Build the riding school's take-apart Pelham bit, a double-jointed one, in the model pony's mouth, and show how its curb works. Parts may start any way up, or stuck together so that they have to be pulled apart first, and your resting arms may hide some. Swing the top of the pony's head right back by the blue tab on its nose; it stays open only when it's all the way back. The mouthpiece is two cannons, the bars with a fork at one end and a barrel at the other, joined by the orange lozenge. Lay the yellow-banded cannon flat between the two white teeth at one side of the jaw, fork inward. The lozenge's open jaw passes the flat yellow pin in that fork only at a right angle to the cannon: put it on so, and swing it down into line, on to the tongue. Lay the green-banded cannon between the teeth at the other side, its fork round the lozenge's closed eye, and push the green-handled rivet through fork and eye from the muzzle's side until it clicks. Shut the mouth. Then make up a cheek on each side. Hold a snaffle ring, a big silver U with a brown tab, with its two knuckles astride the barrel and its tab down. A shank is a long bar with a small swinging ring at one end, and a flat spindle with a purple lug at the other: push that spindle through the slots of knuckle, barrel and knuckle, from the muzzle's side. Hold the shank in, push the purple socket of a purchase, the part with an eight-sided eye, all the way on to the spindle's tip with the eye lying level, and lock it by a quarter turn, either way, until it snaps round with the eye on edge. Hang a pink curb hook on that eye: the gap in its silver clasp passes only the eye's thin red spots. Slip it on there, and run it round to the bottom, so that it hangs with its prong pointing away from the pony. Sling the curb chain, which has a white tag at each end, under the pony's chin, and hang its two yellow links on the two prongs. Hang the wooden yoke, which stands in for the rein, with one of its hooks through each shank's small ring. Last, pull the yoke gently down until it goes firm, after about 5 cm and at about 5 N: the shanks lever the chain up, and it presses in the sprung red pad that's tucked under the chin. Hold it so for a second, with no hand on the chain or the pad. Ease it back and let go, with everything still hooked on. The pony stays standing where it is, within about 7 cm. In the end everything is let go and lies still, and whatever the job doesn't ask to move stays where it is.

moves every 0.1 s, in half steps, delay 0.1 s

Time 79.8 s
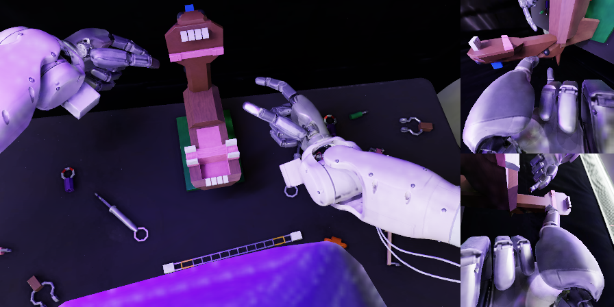C564 R513656353405495531476448418094e602616268 L466642365586551504460563567029e420579265

L482542468527528528500e478500487
L488538461527532526500e477502485
L494538454525536526500e477502485
L499536449524540524500e479502485
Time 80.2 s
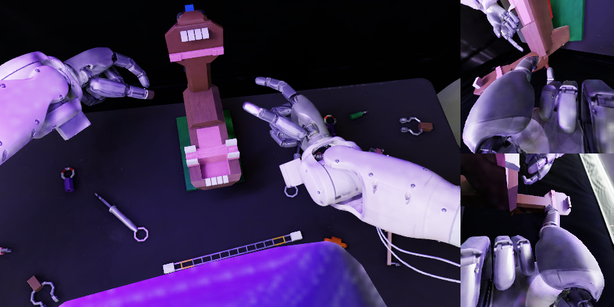C564 R513656353405495531476448418094e602616268 L462652356571570497468536588029e414579261

L502536443522542519500e481502486
L503536437521544517500e481500486
L507534432519546516500e481500484
L507530428517544514500e481500484
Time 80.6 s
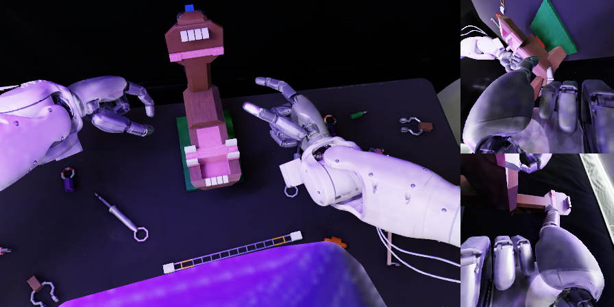C564 R513656353405495531476448418094e602616268 L463660342557581488496517599029e410580258

L506530426516544512500e481500484
L506528428512544511500e485502486
L505524431510540508500e486502487
L502522435509536506500e488502489
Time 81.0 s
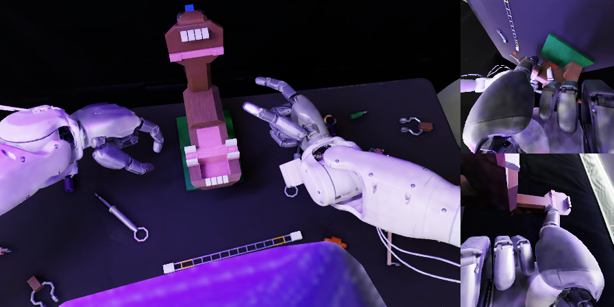C564 R513656353405495531476448418094e602616268 L465667326544588480529507595029e407580255

L499520440507532506500e490500490
L499516449505528505500e492502492
L499512459503522503500e493502494
L498508471502516502500e495502495
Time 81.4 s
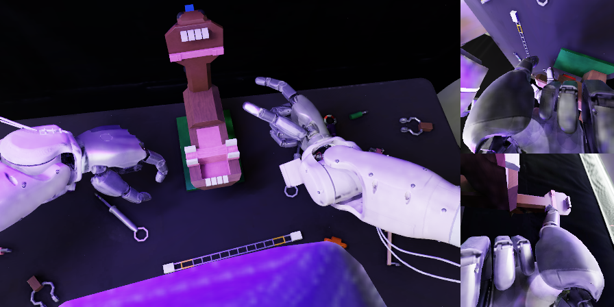C564 R513656353405495531476448418094e602616268 L465671314535590475550504586029e404580253

L499504485502510502500e498502498
L501502494e500500500
hold
hold
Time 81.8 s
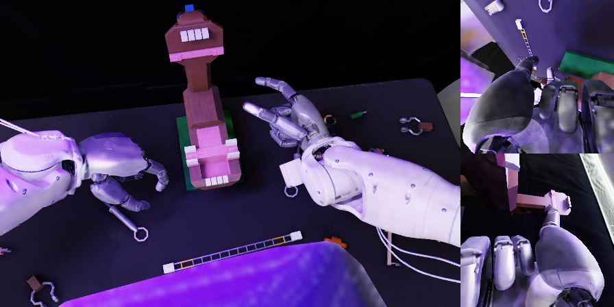C564 R513656353405495531476448418094e602616268 L465672311532591474555504583029e404580252

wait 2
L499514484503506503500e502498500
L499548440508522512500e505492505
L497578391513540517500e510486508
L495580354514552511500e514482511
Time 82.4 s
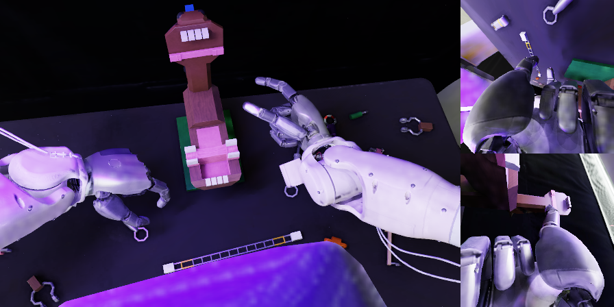C564 R513656353405495531476448418094e602616268 L464677304526593475561504579029e404579253

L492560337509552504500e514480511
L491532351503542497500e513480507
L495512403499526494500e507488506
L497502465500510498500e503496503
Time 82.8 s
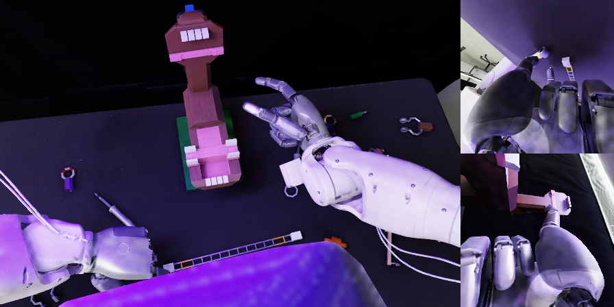C564 R513656353405495531476448418094e602616268 L463690271514596475586501551029e407575255

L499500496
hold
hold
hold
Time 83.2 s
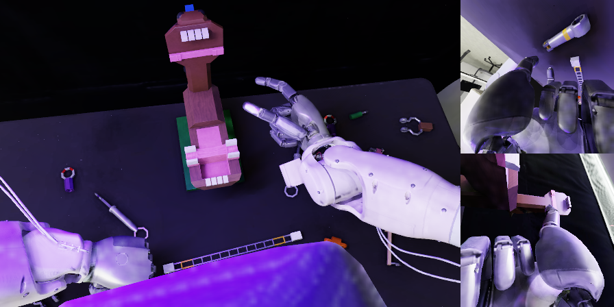C564 R513656353405495531476448418094e602616268 L463690267513596474588500548029e408575255

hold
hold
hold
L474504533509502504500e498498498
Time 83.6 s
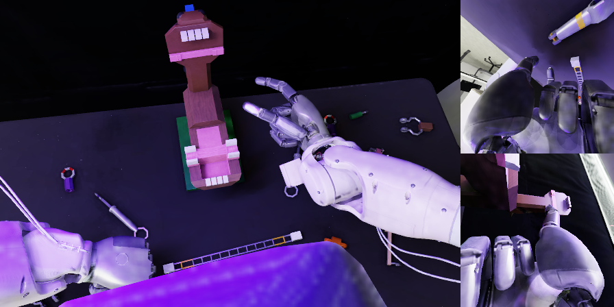C564 R513656353405495531476448418094e602616268 L463690267513596474588501547029e408575255

L422506596528506514500e495494495
L414500602530506515500e495492493
L461498547513502507500e498496498
L492500507
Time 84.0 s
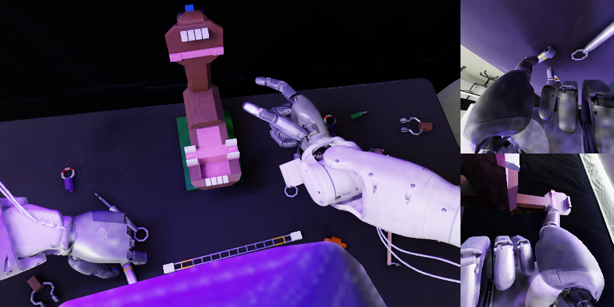C564 R513656353405495531476448418094e602616268 L450691282505599489589500545029e407574254

L500500500
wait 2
L500502500
L500504500
L500506500
L500508500
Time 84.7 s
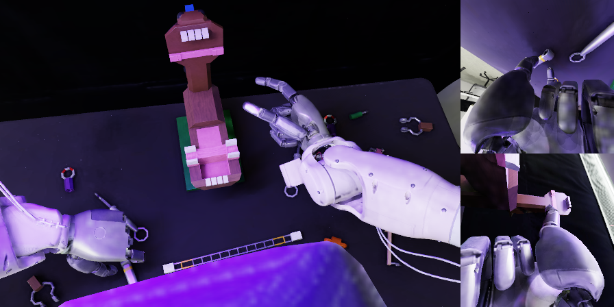C564 R513656353405495531476448418094e602616268 L449691283504599489589501545029e407574254

L500506500
L500506500
L500508500
L502506500
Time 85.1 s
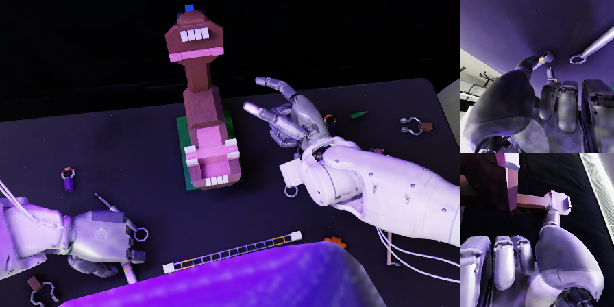C564 R513656353405495531476448418094e602616268 L449693283504599489589501545029e407575255

L502506500e491510494
L500508500e491512494
L498508500
L500506500
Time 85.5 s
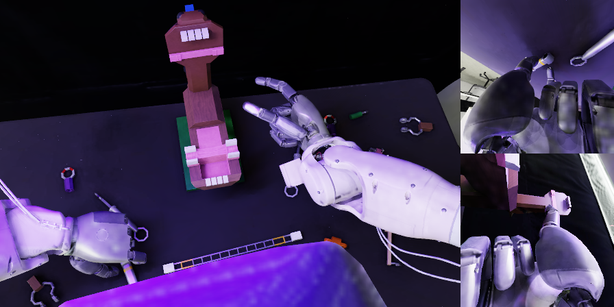C564 R513656353405495531476448418094e602616268 L449695283504599489589501545029e406577254

hold
L500504500502502500495
L500506500502502500495
L500508500
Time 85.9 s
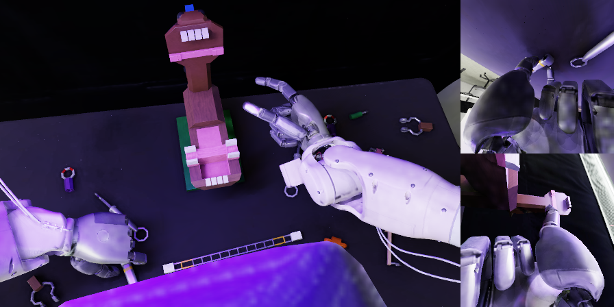C564 R513656353405495531476448418094e602616268 L449695283504599490590501544029e407578255

L500508500
L500506500
hold
L502504500
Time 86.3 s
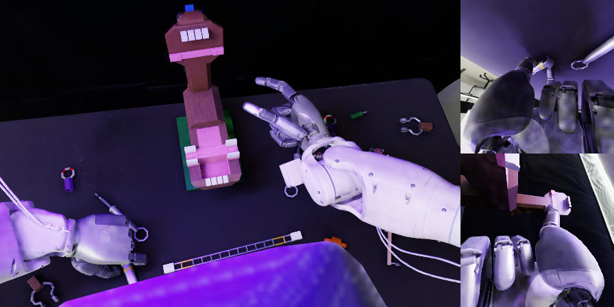C564 R513656353405495531476448418094e602616268 L449697282504599490590501544027e407579255

L502504502e493510494
L500504502e492510492
L498504500
L500504498
